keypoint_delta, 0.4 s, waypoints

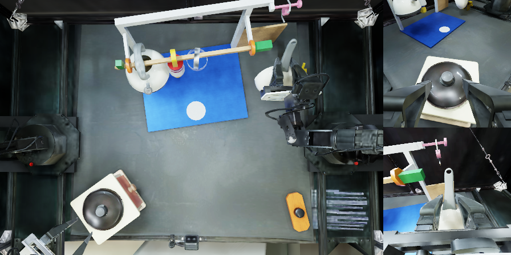R 250 700 225, -6 16 99, 99 10 5, 30. L -294 685 -225, 60 52 62, 72 1 -70, 46. Camera 870, -1 100 6, 100 1 0

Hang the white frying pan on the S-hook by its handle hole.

R504499523494477497462468503 L500500500503500497497500503
